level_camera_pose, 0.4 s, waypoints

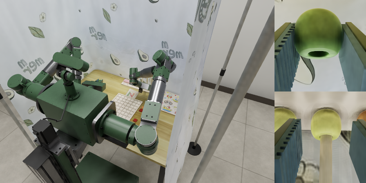R 62 941 1109, 31 71 63, -90 0 44, 32. L -289 873 1101, 19 34 92, -98 -1 21, 26. Camera 997, 0 67 75, 100 0 0
R515735527531571563410500544032 L428718525519534592402499521026

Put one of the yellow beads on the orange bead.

R519741536532571563411500545031 L428718525519534592402499521014
